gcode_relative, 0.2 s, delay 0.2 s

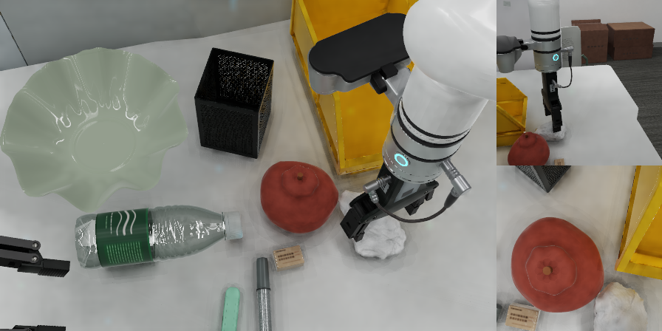R 387 -163 56, 0 -1 -100, 25 -97 1, 61. L 320 153 215, -13 -86 -49, -99 15 0, 38. Camera 165 35 666, 46 -10 -88, -22 -98 0

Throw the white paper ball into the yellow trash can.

T1 G91 G1 X1.4 Y0.1 Z-9.2 A0.0 B0.0 C0.0 S61.7
T2 G91 G1 X0.0 Y0.0 Z0.0 A0.0 B0.0 C0.0 S37.0
